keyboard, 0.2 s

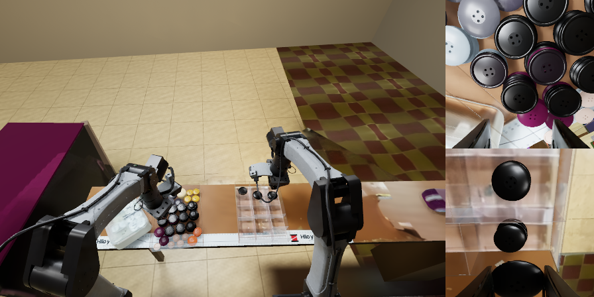R 202 720 445, -1 100 2, -3 -2 100, 35. L -211 729 329, 2 100 3, 82 0 -57, 42. Camera 815, 1 76 65, 100 -1 0

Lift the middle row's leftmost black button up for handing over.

R> a2 f1 s2 q1 x3 L> d1 r1 x1
